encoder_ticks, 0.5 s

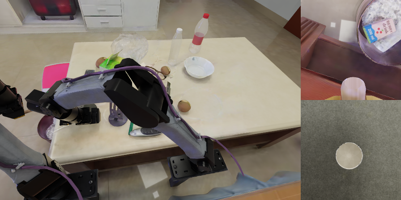R joints 67 135 106 -54 22 69, 246 185 22, 39 -4 -92, -6 -100 2, 86. L joints 33 109 75 -56 -1 -80, 286 419 48, -2 2 -100, 92 39 -1, 12. Camera -101 6 565, 59 -17 -79, -18 -98 7
2807,3583,3255,1436,2300,2829,86,2420,3291,2903,1409,2031,1134,12

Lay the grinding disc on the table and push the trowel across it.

2806,3581,3249,1441,2300,2830,93,2420,3291,2903,1409,2031,1134,8
